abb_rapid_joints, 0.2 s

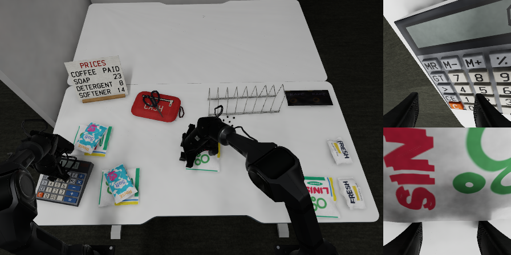R joints 35 135 -96 27 44 110, 369 38 16, 1 40 -92, -100 6 1, 51. L joints 20 106 -57 33 47 25, 271 502 71, -9 41 -91, -49 -81 -32, 52. Camera 14 -7 861, 48 2 -88, 0 -100 -2
T_ROB_R: MoveAbsJ [34.9,135.5,-96.0,27.2,44.3,110.2], vmax, fine, tool0;
T_ROB_R: g_MoveTo 51.4;
T_ROB_L: MoveAbsJ [20.5,106.3,-56.7,33.1,47.0,24.7], vmax, fine, tool0;
T_ROB_L: g_MoveTo 51.8;

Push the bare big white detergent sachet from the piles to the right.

T_ROB_R: MoveAbsJ [31.2,131.6,-88.4,26.4,42.9,106.1], vmax, fine, tool0;
T_ROB_R: g_MoveTo 52.0;
